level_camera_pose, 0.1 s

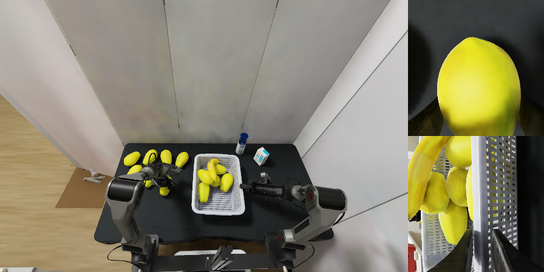R 227 873 391, -77 52 36, 55 83 -2, 14. L -194 934 420, 4 99 10, 96 -1 -28, 66. Camera 977, 2 76 64, 100 -3 0
R557718348423552536555583498014 L451733355504599510596499472066

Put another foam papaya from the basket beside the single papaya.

R557719348423553536556583497005 L451734355504599510596499472045
